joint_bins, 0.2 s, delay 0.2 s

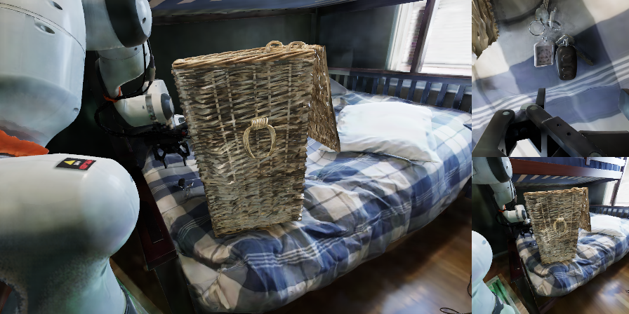R joints 39 40 5 -101 -9 141 6, 478 463 120, 2 -1 -100, -69 73 -3, 77. Camera 19 -300 573, 65 60 -46, 63 -77 -10

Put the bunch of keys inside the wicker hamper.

127 138 128 135 131 125 133 204
